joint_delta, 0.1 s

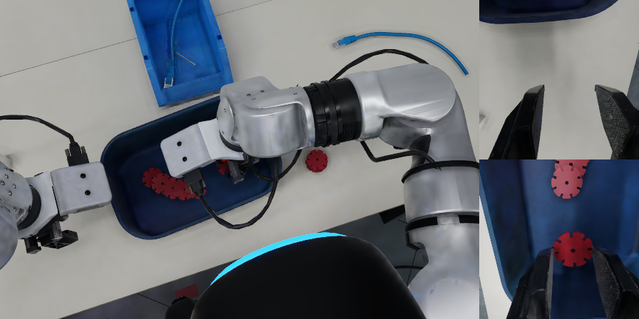R joints -92 -36 73 -11 43 77 44, 258 -21 71, 0 15 -99, 100 3 0, 30. L joints -105 86 -103 -21 -33 35 -62, 242 200 100, -1 -13 -99, -100 -1 1, 41. Camera 75 26 693, 28 -10 -96, -32 -95 0

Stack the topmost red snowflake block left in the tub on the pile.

R471379505406515488553495 L500500500500500500500499
